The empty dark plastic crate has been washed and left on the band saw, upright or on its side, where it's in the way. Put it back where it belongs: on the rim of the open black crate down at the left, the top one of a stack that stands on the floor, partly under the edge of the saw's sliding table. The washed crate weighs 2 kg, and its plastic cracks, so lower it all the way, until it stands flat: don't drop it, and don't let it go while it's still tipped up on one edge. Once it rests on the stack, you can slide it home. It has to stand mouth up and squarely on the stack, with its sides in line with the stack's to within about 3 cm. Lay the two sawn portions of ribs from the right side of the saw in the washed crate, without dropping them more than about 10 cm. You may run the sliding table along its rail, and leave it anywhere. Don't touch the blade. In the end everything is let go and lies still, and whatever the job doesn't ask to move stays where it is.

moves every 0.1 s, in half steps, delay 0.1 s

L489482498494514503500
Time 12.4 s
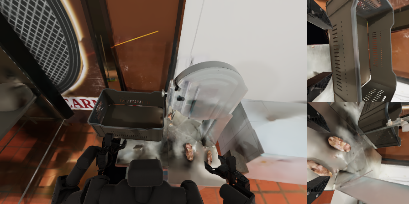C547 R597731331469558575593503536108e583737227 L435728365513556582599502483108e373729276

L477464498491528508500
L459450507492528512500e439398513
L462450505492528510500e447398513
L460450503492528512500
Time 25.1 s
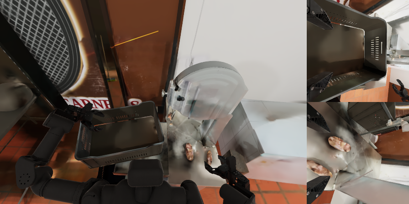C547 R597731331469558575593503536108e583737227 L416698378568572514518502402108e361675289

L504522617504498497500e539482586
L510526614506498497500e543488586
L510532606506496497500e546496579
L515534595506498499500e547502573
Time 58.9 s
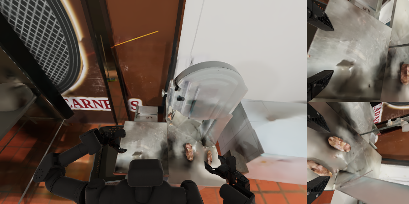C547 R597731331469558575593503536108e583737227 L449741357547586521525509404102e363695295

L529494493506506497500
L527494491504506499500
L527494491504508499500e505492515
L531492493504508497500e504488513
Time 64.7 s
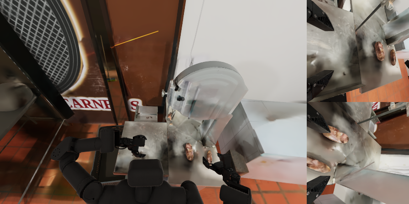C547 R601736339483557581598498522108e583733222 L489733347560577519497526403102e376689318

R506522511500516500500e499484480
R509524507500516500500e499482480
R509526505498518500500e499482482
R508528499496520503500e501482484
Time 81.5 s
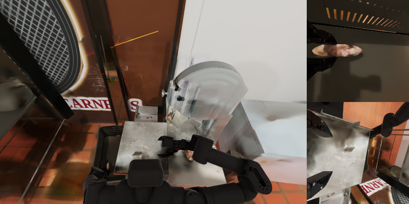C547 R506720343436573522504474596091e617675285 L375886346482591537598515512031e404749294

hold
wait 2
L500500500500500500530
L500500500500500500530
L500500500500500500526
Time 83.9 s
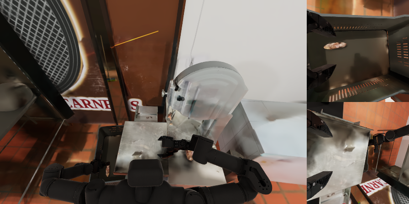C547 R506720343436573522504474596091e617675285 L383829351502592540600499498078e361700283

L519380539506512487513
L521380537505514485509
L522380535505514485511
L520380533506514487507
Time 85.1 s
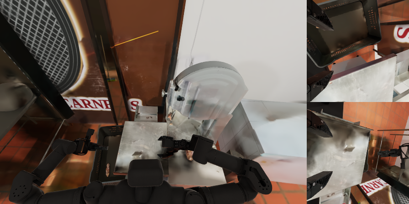C547 R506720343436573522504474596091e617675285 L401758362545583533588466466105e357682268

L519428515503508491500
L504472511
hold
hold
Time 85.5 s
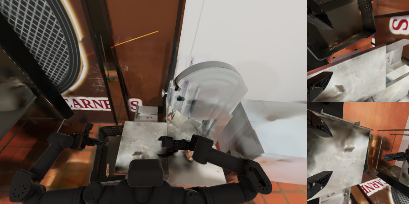C547 R506720343436573522504474596091e617675285 L404749364550581532585463462107e357682271

L519496507504508501500e499502508
L578492517511528506500e503508538
L656484521522554512500e508512578
L717468513536576518500e517510611
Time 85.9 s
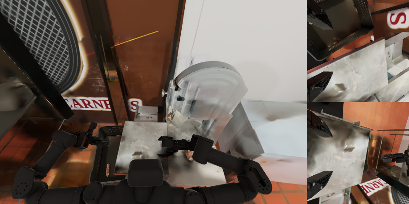C547 R506720343436573522504474596091e617675285 L419748367552581529578470444107e359683280

L750454489546590520500e530504627
L758446457552594517500e546496634
L741444425553592515500e557486626
L700452404551584511500e562480609
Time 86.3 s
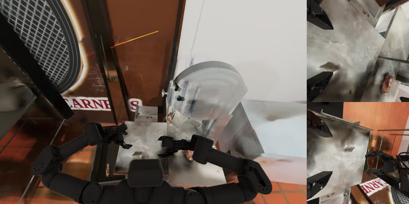C547 R506720343436573522504474596091e617675285 L469738360557579522529506404107e366683302

L648462407542568507500e553480582
L586478432525542506500e537484548
L533492470511516502500e516492522
L505498495
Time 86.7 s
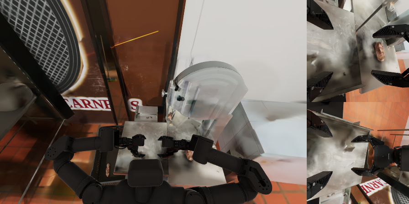C547 R506720343436573522504474596091e617675285 L489733348561577519497526403107e374680315

hold
hold
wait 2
R503502504498502502500e503504493
R508506509499508506500e505508483
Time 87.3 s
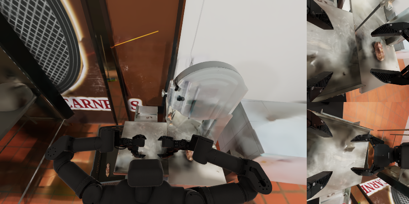C547 R506719343435573522504474596091e618676284 L489733347561577519497526404107e374680316

R518516519498518511500e511514468
R526526524496528515500e512520453
R537534528495536519500e514524439
R550542530492544522500e512526427
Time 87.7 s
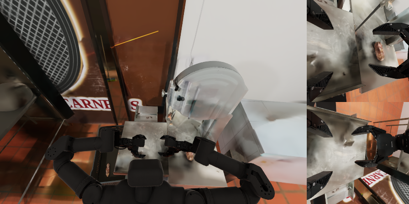C547 R511723349433566535524475594091e619679275 L489733347561577519497526404107e374680315

R566548529490550522500e508524417
R582554526489556520500e503522410
R597558522489564518500e497518403
R610562513489568518500e491512400
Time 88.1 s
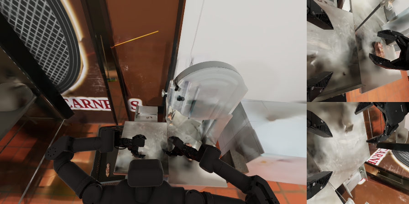C547 R524730356441559555558484580091e620683261 L489733347561577519497526404107e374680315

R620566499486570515500e484506399
R627570482484570511500e479500404
R625564470485566509500e474496409
R623562458485562507500e471492416
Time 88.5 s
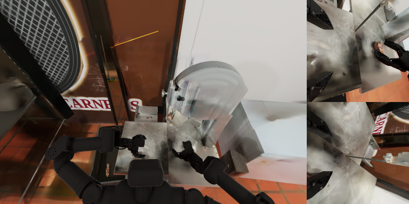C547 R552743356472560575593496538091e617684241 L489733347561577519497526404107e374680315

R609556449485556505500e471488428
R588546448486546502500e474488444
R565536456490534502500e479490459
R540522471494522501500e488494476
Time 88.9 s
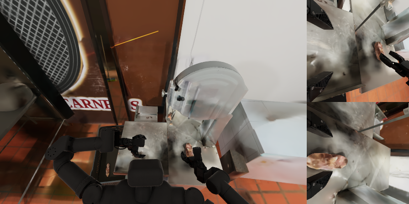C547 R570751348494565576600500508091e612682230 L489733347561577519497526404107e374680315

R516512485496510501500e494498491
R501504494
hold
hold
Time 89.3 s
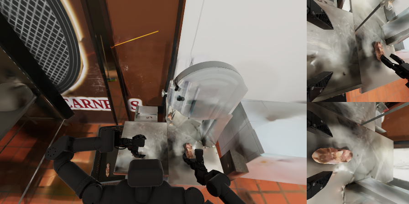C547 R573753345499567574600500501091e612682229 L489733347561577519497526404107e374680315

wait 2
R504520510e509508517
R507560527e525520552
R503574528e529524564
R497548509e516512536
R498516500
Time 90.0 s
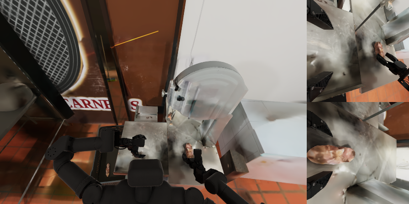C547 R574763349499567574600500501091e615685235 L489733347561577519497526404107e374680315

hold
hold
hold
hold
R500500500500500500460
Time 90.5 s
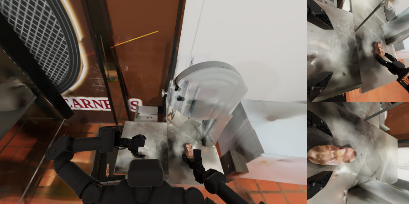C547 R574763349499567574600500501091e615685236 L489733347561577519497526404107e374680315

R498500500500500500460
R500500500500500500460
R500500500500500500460
R502500500500500500460
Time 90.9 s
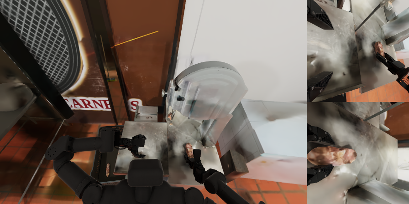C547 R573763349499567574600500501051e615685236 L489733347561577519497526404107e374680315

R502502500500500498460
R502502500500500498460
R500502498500500500460
R500502498
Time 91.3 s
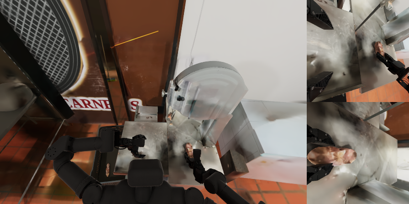C547 R574763350499567575600500501047e615685236 L489733347561577519497526404107e374680315

R476470500
R451440500
R433416510
R432410516506496499490
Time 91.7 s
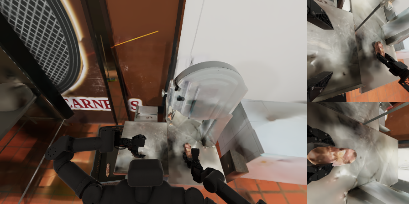C547 R568758348500569573600500500047e616685237 L489733347561577519497526404107e374680315

R456442514506496499490
R482470513506496499490
R499490506
R499490506
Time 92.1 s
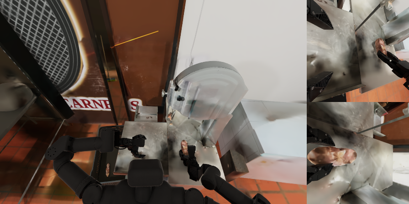C547 R561750349499568573600500501047e617685242 L489733347561577519497526404107e374680315

R499492506
R499492506
R499494504
R498496502
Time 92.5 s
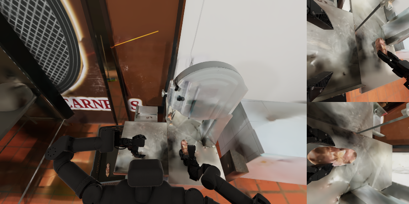C547 R561749349499568574600500501047e617685242 L489733347561577519497526404107e374680315

hold
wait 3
R496498503502498500490e500498502
R483494509504488497490e504496510
R464492514505476495490e506490523
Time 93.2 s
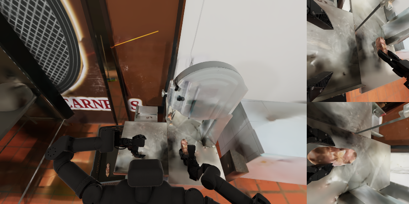C547 R560748350498566575600499503047e618685243 L489733347561577519497526404107e374680315

R449490519507466491490e510486535
R432490520506456489490e510484547
R418490516508446486490e512484555
R408494510507440484490e509488561
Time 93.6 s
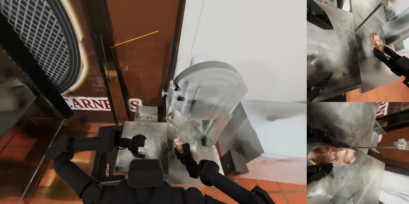C547 R545744355478562575593490536047e619683252 L489733347561577519497526404107e374680315

R400500499505436485490e508492568
R399500493504434485490e505498572
R404504484503436483490e501506575
R409502479504438485490e497514576
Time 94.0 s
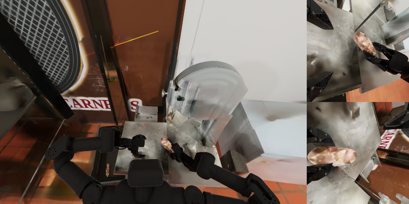C547 R525744354452563560564479574047e620682266 L489733347561577519497526404107e374680315

R417502476502440486490e493520574
R431500479502448486490e490528571
R443494488502454487490e487536565
R451494488498462490490e486544557
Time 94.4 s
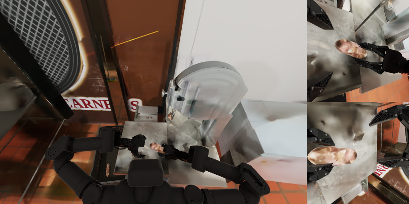C547 R509744349439569539527472592047e619687280 L489733347561577519497526404107e374680315

R462492492499470492490e482546550
R471486497499476494490e483544540
R482486501497482496490e483542529
R487486504498488498490e486540523
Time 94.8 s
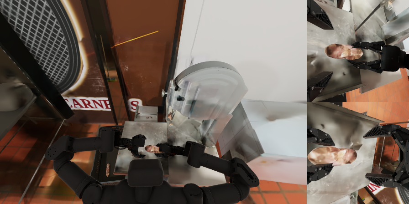C547 R503741348436572526508472596047e616695289 L489733347561577519497526404107e374680315

R492490503496492501490e487534517
R494492501496494501490e490526510
R498496502e493514507
Re498506502
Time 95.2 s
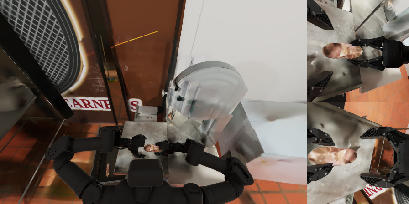C547 R502739348435573523503473596047e614700292 L489733347561577519497526404107e374680315

hold
R502504500
R502504500
R502504500
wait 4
R493492497
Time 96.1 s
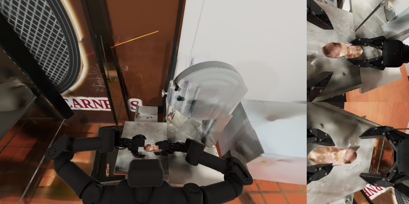C547 R502739348435573522504474596047e613701292 L489733347561577519497526404107e374680315

R487484494
R479472496
R479470498
R479470498
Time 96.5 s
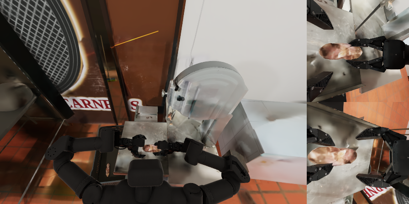C547 R500736347436574521504475597047e611702297 L489733347561577519497526404107e374680315

R479470498
R486480498
R492488503
R500496502
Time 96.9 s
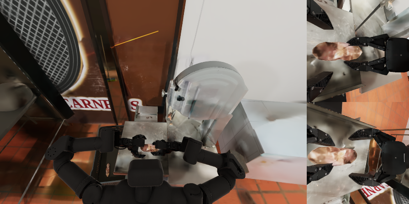C547 R497733346435573522504475597047e608703301 L489733347561577519497526404107e374680315

Re504490497
hold
hold
hold
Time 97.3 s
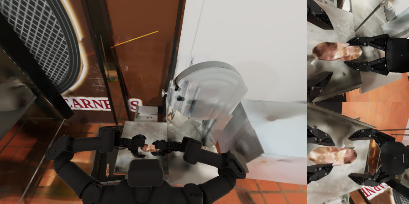C547 R497733346435573522503474597047e608702301 L489733347561577519497526404107e374680315

L500500500500500500460
L500500500500500500460
L500500500500500500460
L500500500500500500460
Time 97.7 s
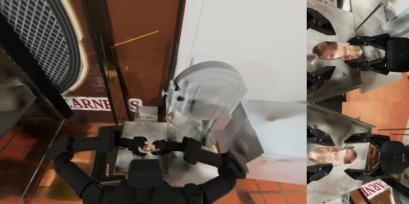C547 R497733347435573522504474596047e608702301 L489733347561577519497526404078e374680315

L500500500500500500460
L500500500500500500460
L500500500500500500460
L500500500500500500460
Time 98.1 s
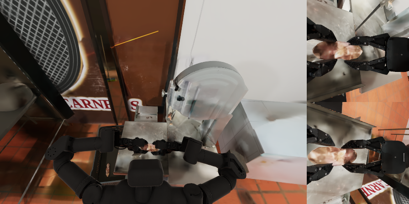C547 R497733347435573522504474597047e609702301 L489733347561577519497526404047e374680315

L500500500500500500460
L500500500500500500460
hold
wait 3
R498500500500500500528
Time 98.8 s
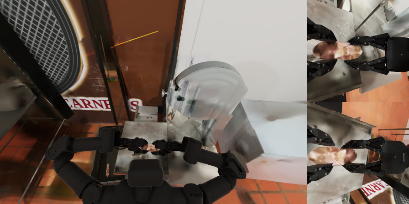C547 R497733347435573522504474596047e609702301 L489733347561577519497526404047e374680315

R498500500500500500528
R498500500500500500525
R502502500500500500510
hold
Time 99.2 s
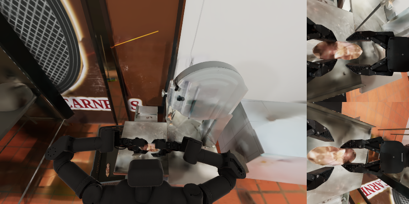C547 R496732347435572522503473596073e608702301 L489734347561577519497526404047e374680315

R504504499
R502504500
R502504500
R521480492498500500510
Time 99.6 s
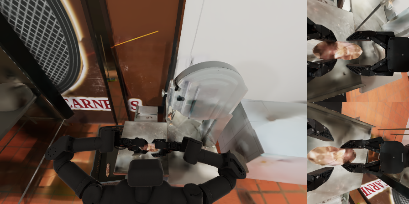C547 R497732347435573522504473596073e609701300 L489734347561577519497526404047e374680315

R540458485498500500510
R549442491504502499516
R549442491504502499511
R530464497504502499507
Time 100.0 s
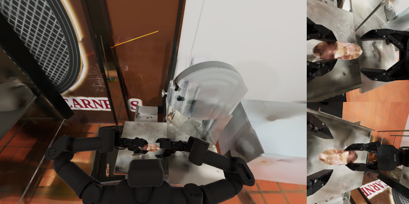C547 R504725343435573521503475597086e614695294 L489733347561577519497526404047e374680315

R513486504
hold
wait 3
L486504511494492499490e495502493
L447518536475472496490e476512470
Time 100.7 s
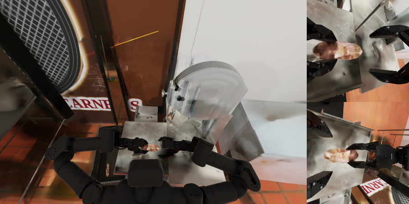C547 R507722343435573523504474596091e616692290 L488734347561577518498525403047e372681313

L390536566452444490490e454524435
L336552582436420483490e440528403
L290558577429406476490e440522377
L264558555430400470490e448510365
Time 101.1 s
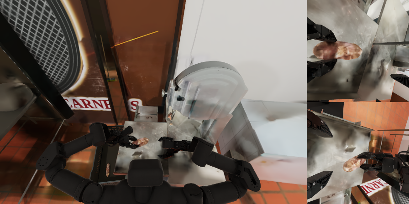C547 R507722343435573523504474596091e616692290 L464740359561577516539489409047e365684300

L252548533438400468490e462496365
L264536511450408472490e477486378
L305518498468426477490e489482404
L374510489481454487490e496484440
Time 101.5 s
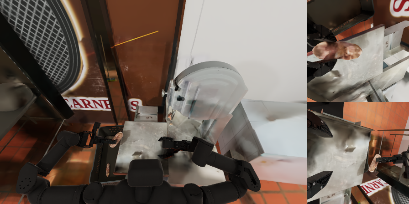C547 R507722343435573523504474596091e616692290 L413748365563572531578446468047e358683275

L450506491491482495490e500492478
L493502495
hold
hold
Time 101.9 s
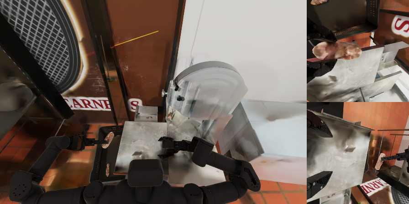C547 R507722343435573523504474596091e616692290 L406749364561572534579444476047e357682270

L504502497
L504502497
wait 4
L499508506e501502504
L495532527500496500490e500508520
L485568553499488504490e503518542
L479608569495484507490e507532562
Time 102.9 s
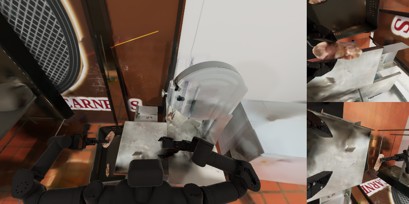C547 R507722343435573523504474596091e616692290 L406753368560572535580444478047e358684274

L477646575493482509490e513546577
L472684574493478516490e521562586
L469724554489476520490e533584584
L472752523488478522490e546602577
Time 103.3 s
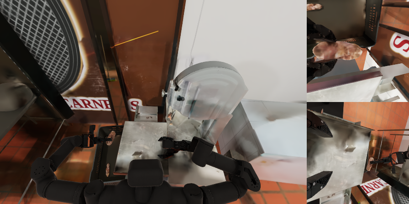C547 R507722343435573523504474596091e616692290 L400784385548577541586450492047e361694289

L474766490486478527490e558614563
L478770453487482533490e569622547
L485760424488486535490e578626527
L494736397490490534490e585622508
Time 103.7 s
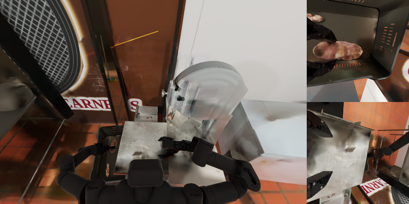C547 R507722343435573523504474596091e616692290 L395842382522589541596472509047e376719300

L502702384493494532490e585612489
L509668379495498529490e583600475
L512632384497500527490e577584466
L517596402498502521490e565564466
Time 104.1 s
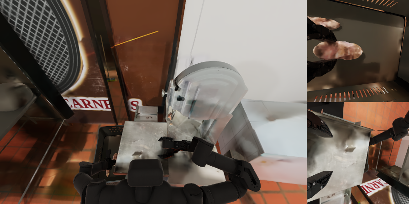C547 R507722343435573523504474596091e616692290 L397877361501592539599493513047e391739299

L513564425498502514490e550544471
L507534456500502510490e529526481
L499514482e513510492
L496502499
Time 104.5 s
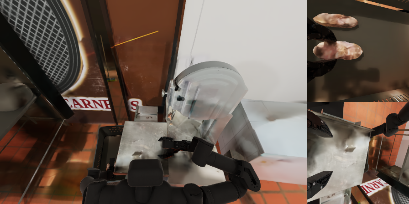C547 R507722343435573523504474596091e616692290 L400885350496592538599500512047e399746294

L496498503
L497498505
L496498503
L496498503
hold
L496498503
hold
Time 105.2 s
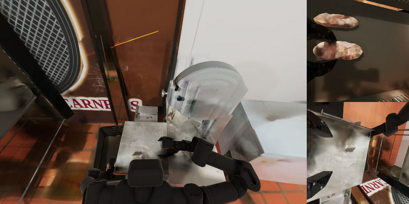C547 R507722343435573523504474596091e616692290 L400885350495592538599500512047e399747294

hold
hold
hold
L500500500500500500530
L500500500500500500530
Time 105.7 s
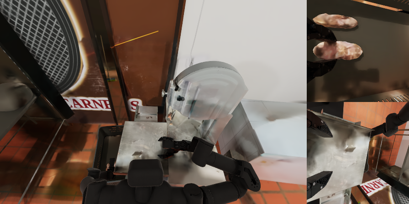C547 R507722343435573523504474596091e616692290 L399885351495592539599500512048e399747294

L500500500500500500526
L500502498500500500511
hold
hold
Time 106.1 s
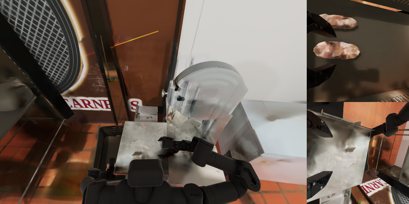C547 R507722343435573523504474596091e616692290 L399885351495592539599500512075e399747294

L506502497
L504502497
L499456494
L492412491
